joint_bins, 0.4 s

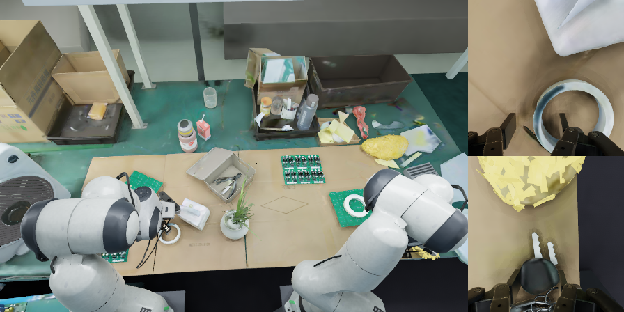R joints -31 23 -27 -142 30 159 8, 210 -724 15, -1 -1 -100, -100 5 1, 47. L joints -14 7 9 -166 -5 173 44, 342 290 21, 0 0 -100, -69 -72 0, 55. Camera -84 -9 1210, 56 -3 -83, -5 -100 0

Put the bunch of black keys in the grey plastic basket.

174 81 103 98 69 123 182 21 128 128 128 128 128 128 128 162
